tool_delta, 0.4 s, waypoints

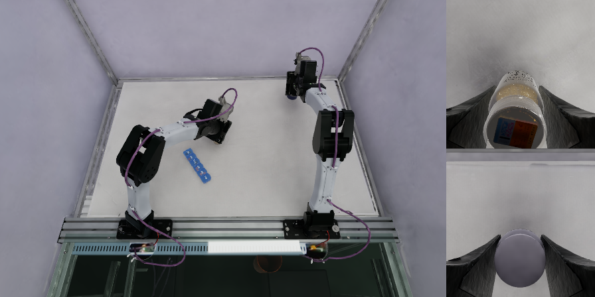R 301 856 783, 0 60 80, 100 0 0, 48. L -42 905 569, 35 79 49, 82 0 -58, 49. Camera 941, -2 87 49, 100 2 0

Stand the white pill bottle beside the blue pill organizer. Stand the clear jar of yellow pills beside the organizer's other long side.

R499500503500500501488 L500498498500498500486
